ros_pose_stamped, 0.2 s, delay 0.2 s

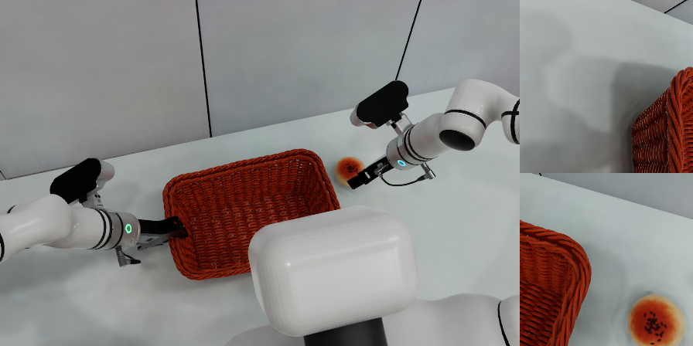R 423 -233 66, 34 15 -93, 41 -91 0, 62. L 377 129 73, 23 -51 -83, 0 -85 52, 13. Camera -82 93 1012, 50 -12 -86, -23 -97 0
right_pose: {position: {x: 0.4225, y: -0.2325, z: 0.0661}, orientation: {x: -0.959, y: -0.207, z: -0.188, w: 0.039}}
right_gripper: {position: 0.0620}
left_pose: {position: {x: 0.3766, y: 0.1294, z: 0.0726}, orientation: {x: 0.956, y: 0.030, z: 0.112, w: 0.269}}
left_gripper: {position: 0.0134}

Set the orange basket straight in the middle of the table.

right_pose: {position: {x: 0.4216, y: -0.2331, z: 0.0650}, orientation: {x: -0.960, y: -0.207, z: -0.186, w: 0.039}}
left_pose: {position: {x: 0.3783, y: 0.1295, z: 0.0727}, orientation: {x: 0.956, y: 0.030, z: 0.115, w: 0.269}}
left_gripper: {position: 0.0405}
